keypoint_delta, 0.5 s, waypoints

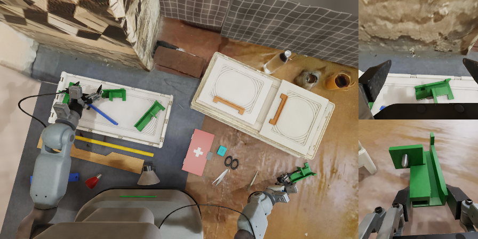R 605 1122 -218, 80 50 32, 36 1 -93, 45. L -418 884 244, 10 57 82, 99 3 -14, 101. Camera 1137, -2 100 9, 100 2 0

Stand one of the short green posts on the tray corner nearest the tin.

R466428475508515456476513541
